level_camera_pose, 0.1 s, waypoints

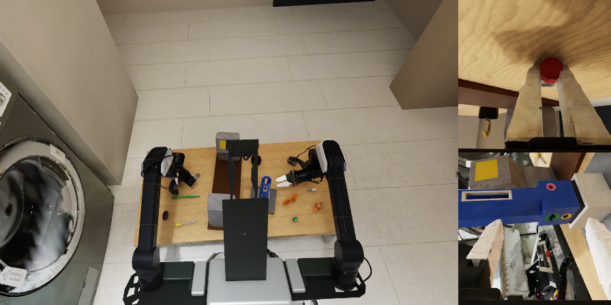R 198 1056 539, -96 23 -17, 20 97 14, 71. L -222 1166 626, 30 90 31, -70 -2 72, 18. Camera 1439, -2 83 56, 100 3 0
R550764385404523483520597514071 L444792406530590531430498572018

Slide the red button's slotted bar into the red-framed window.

R550764385404523482520597514071 L444787406530590531430498572000
